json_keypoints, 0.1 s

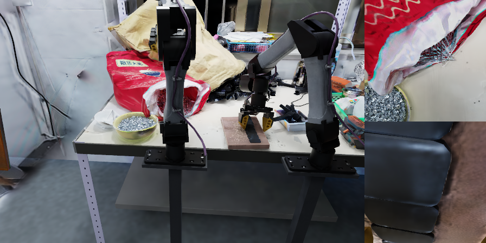R 210 -61 30, -35 8 -93, 5 -99 -11, 71. L 275 273 313, 46 1 -89, 0 -100 -1, 93. Camera -678 155 521, 88 7 -47, 8 -100 0
{"right": {"points": [252.0, -71.2, 141.7, 207.6, -16.2, 34.8, 211.7, -106.1, 25.1]}, "left": {"points": [219.6, 271.6, 419.2, 274.7, 216.1, 312.1, 275.2, 329.0, 313.4]}}

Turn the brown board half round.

{"right": {"points": [251.8, -75.0, 173.8, 210.3, -37.3, 64.8, 211.9, -86.9, 58.5]}}
